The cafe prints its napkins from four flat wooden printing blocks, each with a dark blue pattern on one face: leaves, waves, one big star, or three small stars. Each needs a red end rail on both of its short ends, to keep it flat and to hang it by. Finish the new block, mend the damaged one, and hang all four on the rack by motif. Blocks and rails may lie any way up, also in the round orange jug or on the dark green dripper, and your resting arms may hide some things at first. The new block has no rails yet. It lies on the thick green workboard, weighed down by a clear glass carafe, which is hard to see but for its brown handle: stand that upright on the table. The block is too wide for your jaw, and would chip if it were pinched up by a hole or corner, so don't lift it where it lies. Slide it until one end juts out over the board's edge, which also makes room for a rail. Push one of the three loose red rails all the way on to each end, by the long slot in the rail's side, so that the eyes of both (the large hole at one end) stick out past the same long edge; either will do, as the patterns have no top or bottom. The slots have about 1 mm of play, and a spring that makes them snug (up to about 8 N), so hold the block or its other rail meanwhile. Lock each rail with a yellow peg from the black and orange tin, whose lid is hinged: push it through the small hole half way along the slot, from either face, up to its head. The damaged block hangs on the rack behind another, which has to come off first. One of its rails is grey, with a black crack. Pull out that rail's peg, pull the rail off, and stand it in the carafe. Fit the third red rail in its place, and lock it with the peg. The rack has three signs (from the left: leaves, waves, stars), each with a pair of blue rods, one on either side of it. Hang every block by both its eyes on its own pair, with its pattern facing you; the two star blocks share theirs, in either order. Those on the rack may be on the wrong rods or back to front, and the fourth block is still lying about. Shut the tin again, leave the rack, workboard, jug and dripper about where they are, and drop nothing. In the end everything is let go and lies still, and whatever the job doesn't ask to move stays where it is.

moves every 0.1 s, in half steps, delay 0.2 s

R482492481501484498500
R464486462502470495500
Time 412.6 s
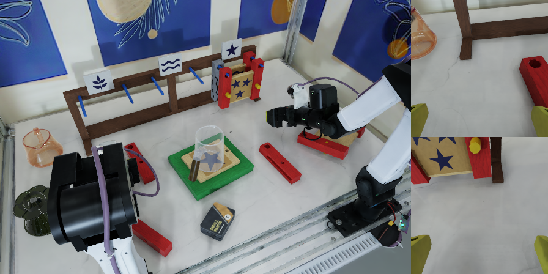C545 R563657440452545575587512548093 L434659379457542580590511543093

R449478447503456493500
R437466435507448494500
R432464431507444494500
R431466428507442494500
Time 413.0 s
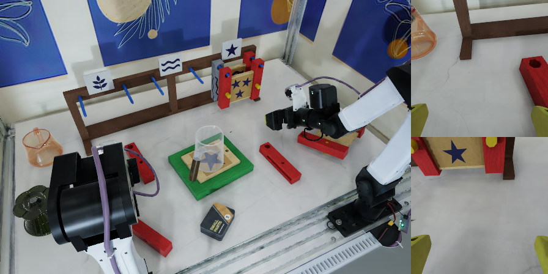C545 R560656436446547570582510557093 L434659379457542580590511543093

R433466429507440494500
R429458432508440497500
R429452434508440497500
R430450430510440498500
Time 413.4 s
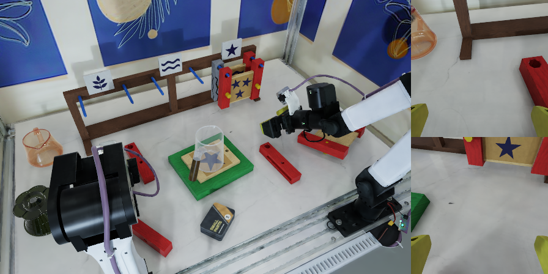C545 R552654426432549554565507576093 L434659379457542580590511543093

R434452427508440497500
R436454426508440497500
R437456424507440499500
R440456423507440499500
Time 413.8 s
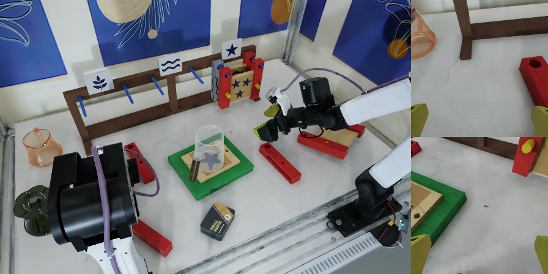C545 R542650417421550536543503590093 L434659379457542580590511543093

R440458422505440498500
R442460422503440497500
R446466424502444496500
R454478430500450496500
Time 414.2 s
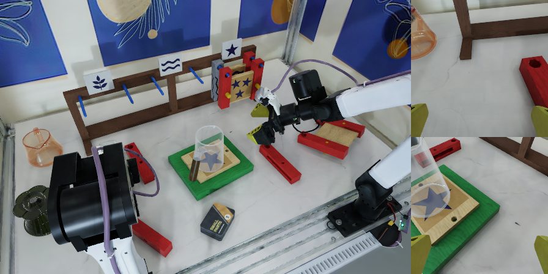C545 R533645408415551516518499598093 L434659379457542580590511543093

R465486436498456495500
R479490454497468497500
R483488460496472498500
R484486462496474498500
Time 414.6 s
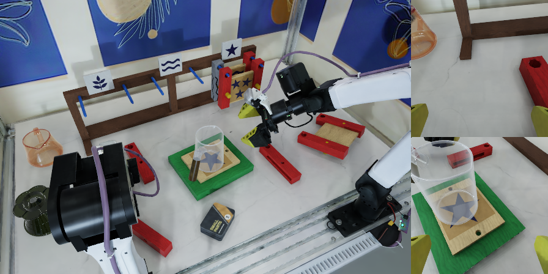C545 R526642400415553499496497600093 L434659379457542580590511543093

R480484461497474501500
R479482463497476501500
R483484464497478501500
R481484468497480501500
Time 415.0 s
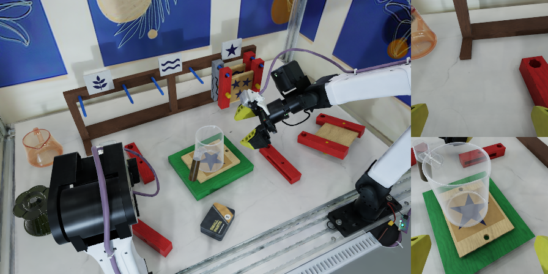C545 R525641397417555492488496599093 L434659379457542580590511543093

R483482469497480503500
R484484471495480502500
R489484475495484502500
R492486479495486502500
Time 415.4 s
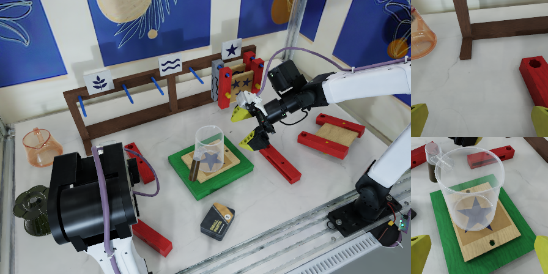C545 R523640395418556487482496598093 L434659379457542580590511543093

R494488480495488502500
R493486482494490504500
R493486482496490505500
R494488484497492503500
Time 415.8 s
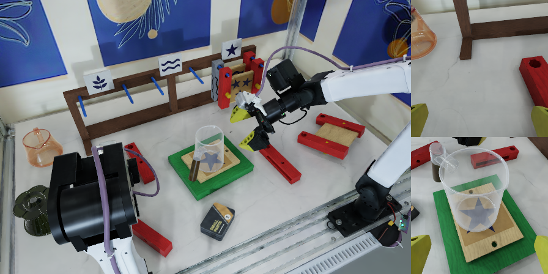C545 R523640394419556485479496598093 L434659379457542580590511543093

R496492489497494501500
R498496495
hold
hold
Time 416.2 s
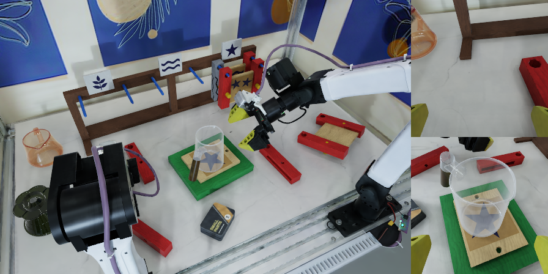C545 R522638392418554481476497597093 L434659379457542580590511543093

hold
hold
R476508496
R452514490
R437516490
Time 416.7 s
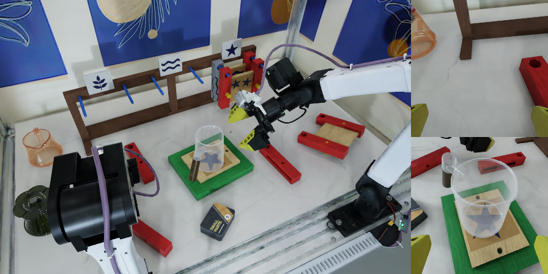C545 R521638391419555480475498597093 L434659379457542580590511543093

R435510504505508504500
R452500520507514505500
R456498525508516508500
R460500522507514505500
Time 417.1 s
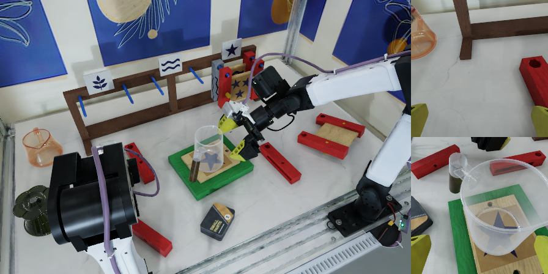C545 R514643386421556474469501595093 L434659379457542580590511543093

R460504517507512505500
R469502515505512504500
R477504514503510503500
R479504513502510501500
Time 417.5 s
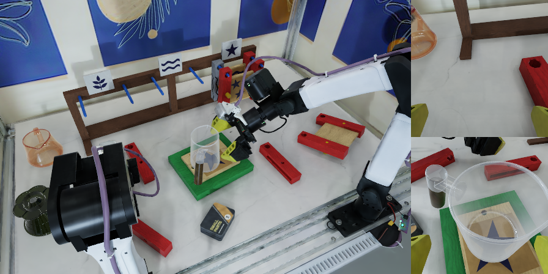C545 R509644386420555476471499596093 L434659379457542580590511543093

R477508512502510501500
R476508509502510501500
R476508509502510501500
R478506510502510501500
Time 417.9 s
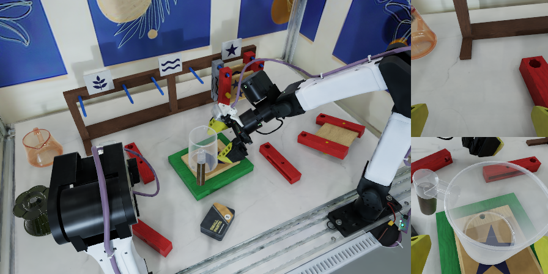C545 R507645386419554477472498596093 L434659379457542580590511543093

R484504512502510501500
R487500514504510502500
R491498516504510502500
R491498516504510502500
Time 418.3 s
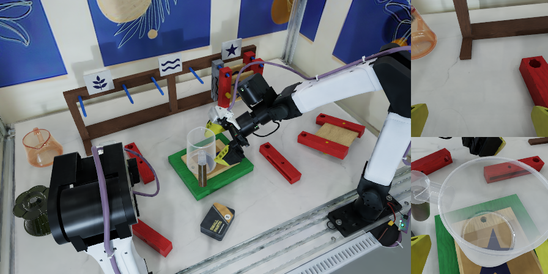C545 R505646385420555477472499596093 L434659379457542580590511543093

R491498516504510502500
R491498516504510502500
R491498516503508503500
R494498515501506503500
R498498510
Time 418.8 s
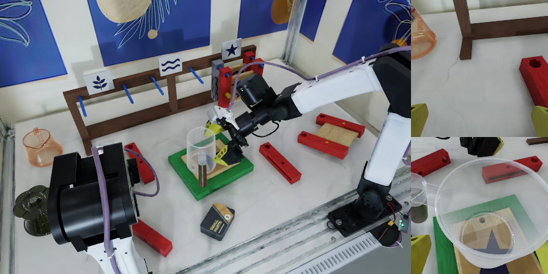C545 R505646386419555479473498596093 L434659379457542580590511543093

R499498506
R502498505
R501498503
R503500503
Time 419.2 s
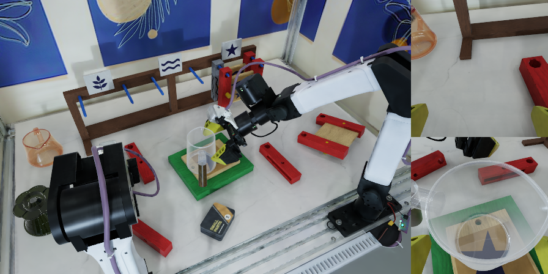C545 R504646387418554480475498597093 L434659379457542580590511543093

hold
R502500501500500500495
R501500498500500500495
R501500498500500500490
R500500500500500500490
R500500500500500500490
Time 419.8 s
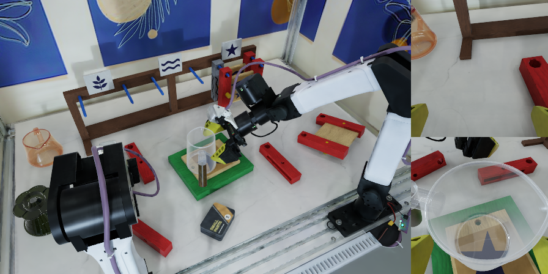C545 R504646387418554480475498597087 L434659379457542580590511543093

R501500498500500500490
R502500496500498500490
R503500499500498500495
R503500499500498500495
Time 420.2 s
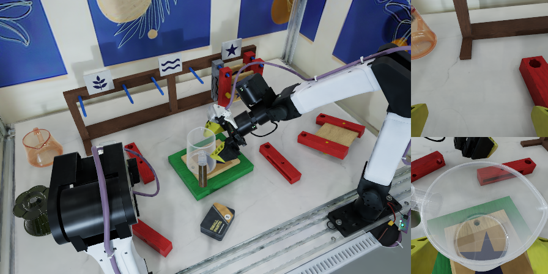C545 R504646387418554481476497597077 L434659379457542580590511543093

R502500496500498500495
R502500496500498500505
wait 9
R503482499 L516488503494514499495
R504462502500500500500 L535476504488528501495
R511448509500506500500 L551460507486542503490
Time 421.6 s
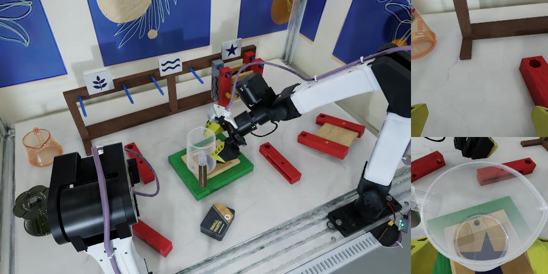C545 R504646387418554481476497597077 L434659379457543579590511543092

R519434517500510500500 L558446512488548503490
R533420539503520503500 L555452513486548503490
R540408559506528507500 L558464508484548502490
R537406564507532510500 L551476503484542502490
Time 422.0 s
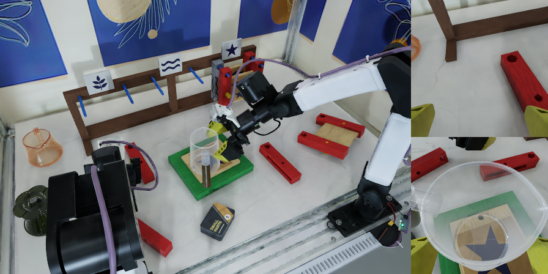C545 R507645387420557480476501597077 L440654379470548583595513527080

R542416569507536510500 L550478500484540502490
R546426568505538509500 L549474502488540503490
R552434571503540508500 L547468503490540502490
R558440571504542506500 L549468504492540503490
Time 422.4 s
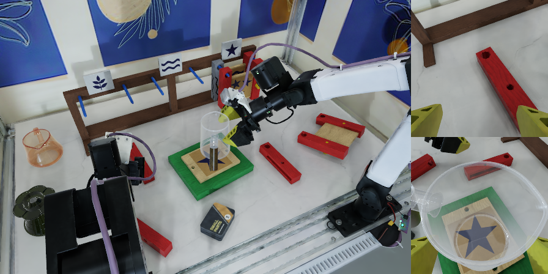C545 R514637395418557491489499599077 L447652379485555582599514508065

R562448569502542505500 L550470505493542501492
R563454567500542504500 L549472502493540501500
R564454567500544504500 L551474503493542501500
R564452567502544505500 L554478502493542501500
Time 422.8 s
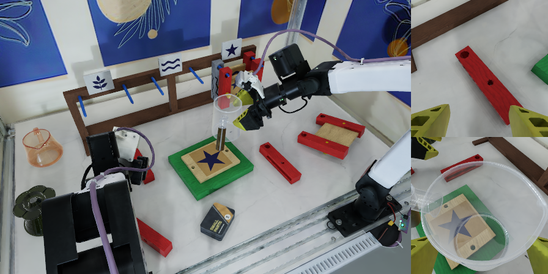C545 R523630405417556507507498600077 L453651379499561579599514490052

R563452565502542505500 L553482504493542501500
R564450567504542506500 L554488502493542501500
R566450568505544504500 L558494502491544500500
R564444567507544505500 L558498502490542498500
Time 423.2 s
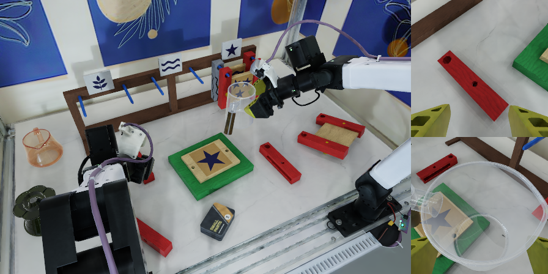C545 R532627414420557521525499597077 L458650379510565576596514475052

R564436569508544506500 L556498501490542498500
R564428574509544508500 L557498499488542497500
R562420577511544509500 L557496499488542497500
R564414578513544510500 L558496497488544497500
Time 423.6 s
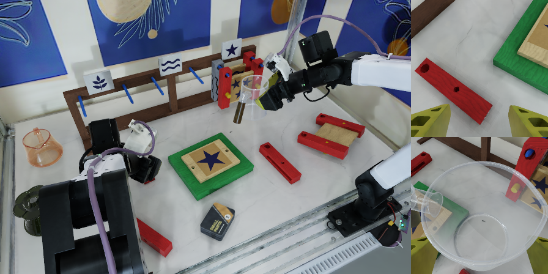C545 R542626423427560534542500591077 L464651379522569569590513458052

R565412576516544509500 L559498495489544495500
R566414575516544509500 L558498493489542495500
R567414575516544509500 L559500491489542495500
R569414576514544508500 L559498491489542495500
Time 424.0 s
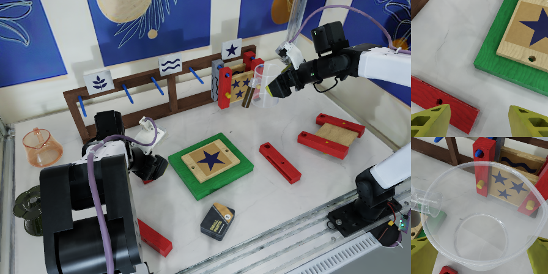C545 R552622433435560546558500582077 L470651379533573560581510443052

R567416575515544506500 L559498491487542494500
R568422578515546506500 L558498488487542494500
R570432579511546505500 L558496486486542492500
R570440579509546504500 L557498484486540492500
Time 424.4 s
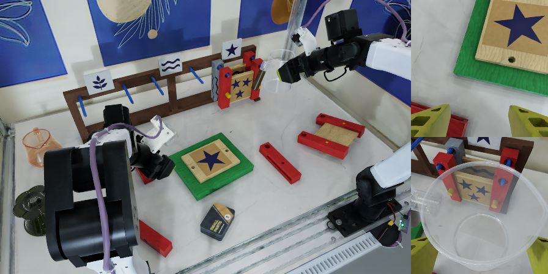C545 R562615441444558559571498570077 L476652379542577549570507429052

R573438582509546504500 L546496485491530492500
R576436581511548505500 L533494484492522492500
R575434579513546506500 L524492484495514491500
R578442580514548504500 L519490491495510491500
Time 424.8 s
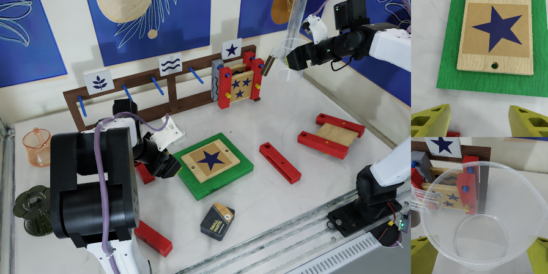C545 R571611451455559567583498556077 L481653379548579539559504420052

R580450581514550504500 L520490494497508492500
R577456578514548504500 L520488494497508492500
R576476577514546504500 L518490495497508492500
R571490577515544505500 L511494496498504495500
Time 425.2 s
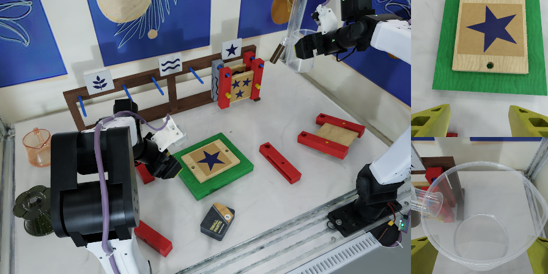C545 R581609460468559574591498541077 L482653378549579537557503418052

R569498581520544504500 L506500496
R560508577524540504500 L502500496
R554522567525536502500
R550536561523532503500
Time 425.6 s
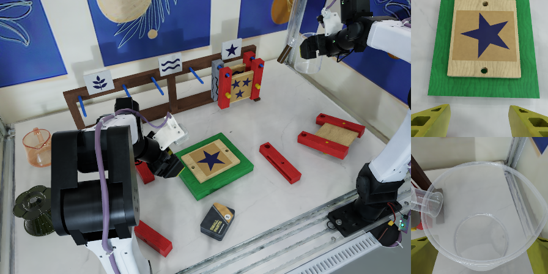C545 R589616467480562576596498526077 L484652378552578535555501417052

R539510554524526504500
R539506556527526503500
R539506556530526502500
R540522559528526501500
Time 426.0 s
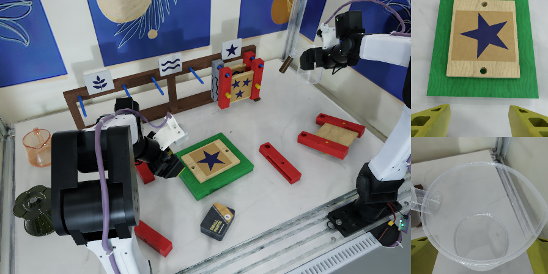C545 R594628471487564576598498518077 L484652378552578535555500417052

R537512551525524502500
R537514549525524502500
R538512552527524503500
R540520553528526501500
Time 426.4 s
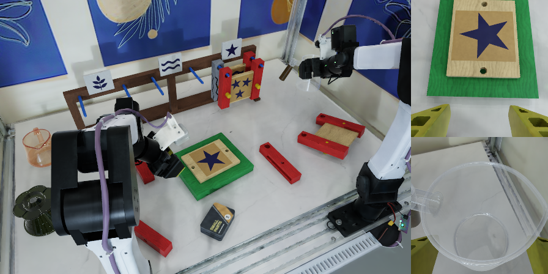C545 R596639473491564577599497514077 L484652378552578535555500417052

R538512547525524502500
R535506544525524502500
R533492545528522501500
R529482543530520502500
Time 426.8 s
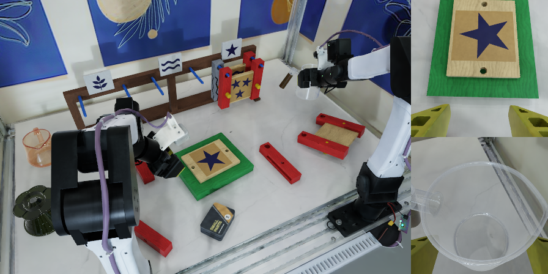C545 R599650475494564577599497510077 L484652378552578535555500417052

R530484537525520502500
R529484534523520501500
R529484534523520501500
R528480532522518501500
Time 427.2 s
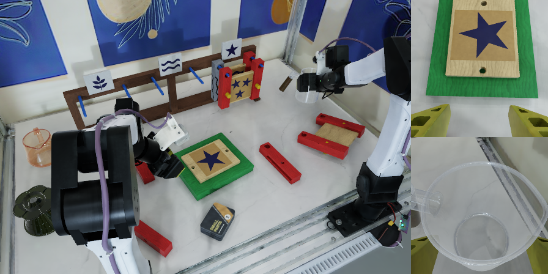C545 R599654477496562578600497508077 L484652378552578535555500417052

R527486527519518502500
R526490525517516501500
R525496522517516501500
R526502520515516500500
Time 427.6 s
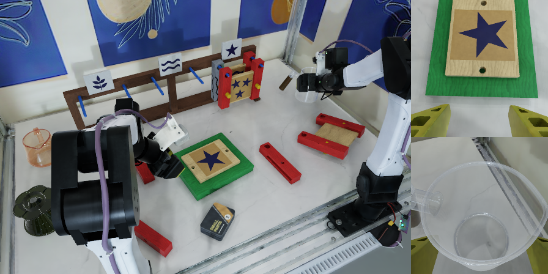C545 R600654478496559580600497507077 L484652378553578535555500417052

R525502518513516501500
R526500516511516500500
R526500511508516501500
R526500511506516501500
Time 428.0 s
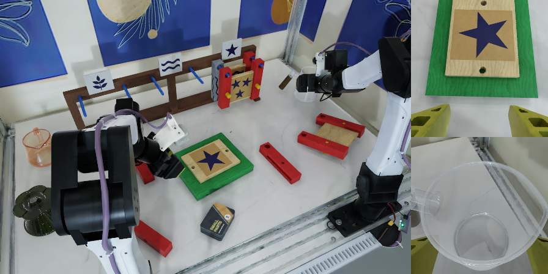C545 R600655480496556582600497506077 L484652378553578535555500417052

R526500511506516501500
R526500511506516501500
R524500510507514499500
R519500506505512498500
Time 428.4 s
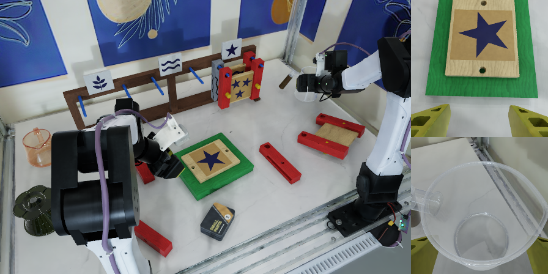C545 R600655480497556583600498505077 L484652378553578535555500417052

R512498503503508499500
R506498501
hold
hold
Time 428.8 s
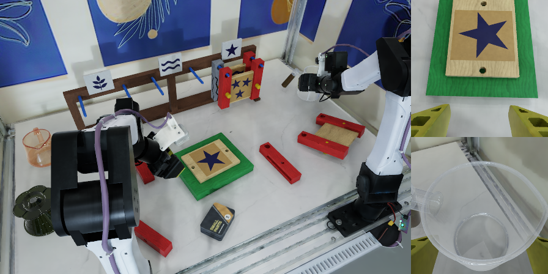C545 R603655481502554584600497499077 L484652378552578535555500417052

hold
hold
R498500499500498500516
R498500499500498500516
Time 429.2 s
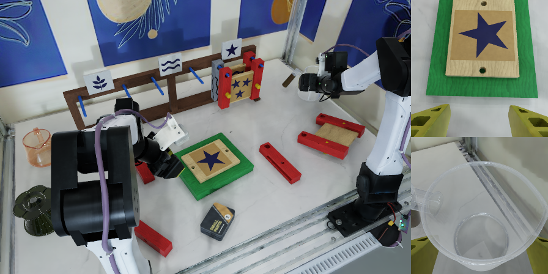C545 R603655481503554584600497498077 L484652378552578535555500417052

R498500499500498500510
R496500498
R496500498
R496500498
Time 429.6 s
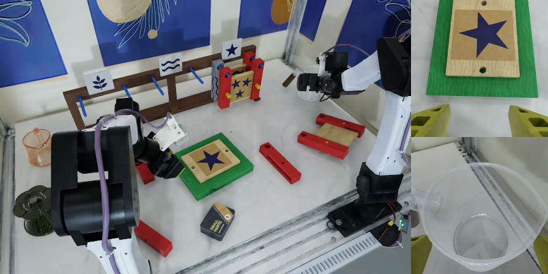C545 R604655481503554584600497498092 L484652378552578535555500417052

R496500498
R496500498
hold
R496500498
R496500498
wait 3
R497486488 L509518504
R497472477 L518536508500502500500
R497456466 L525546513
R497436462 L525550522
R495432461 L517548527
R495444456 L511544525
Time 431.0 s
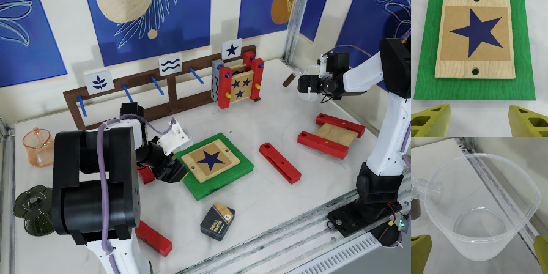C545 R604653478503554584600497498092 L487655376553578533554500416052

R489460449492498499500 L507536525
R485470445488496497500 L507532523
R470472434480492496489 L509532519
R460474421475488493489 L508532517
